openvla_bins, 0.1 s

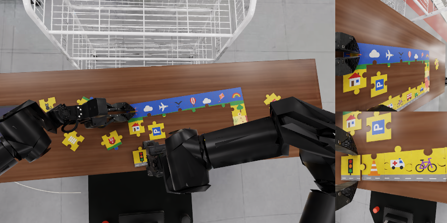R -71 153 855, -33 12 94, 15 99 -8, 52. L -122 1 869, 70 -5 71, 17 98 -10, 6. Camera 929, 9 -12 -99

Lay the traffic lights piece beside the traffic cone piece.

128 128 128 128 128 128 107 128 128 128 128 128 128 13
